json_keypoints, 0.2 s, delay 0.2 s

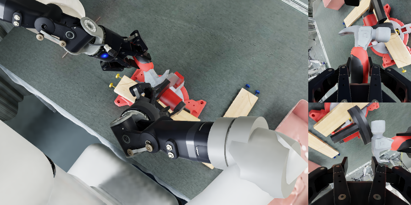R 356 -52 295, 65 4 -76, 40 83 39, 48. L 425 54 272, 39 -49 -78, -70 40 -60, 37. Camera 138 -179 1102, 24 16 -96, 56 -83 0
{"right": {"points": [277.2, -57.3, 385.4, 342.2, -80.2, 281.5, 369.1, -24.0, 308.0]}, "left": {"points": [378.8, 113.0, 365.5, 405.5, 65.2, 255.0, 445.1, 42.6, 289.1]}}

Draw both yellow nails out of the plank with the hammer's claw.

{"right": {"points": [294.6, -67.4, 389.4, 344.6, -93.2, 276.9, 383.9, -36.8, 306.4]}, "left": {"points": [362.7, 151.5, 333.2, 406.0, 101.2, 232.7, 420.2, 93.6, 244.6]}}
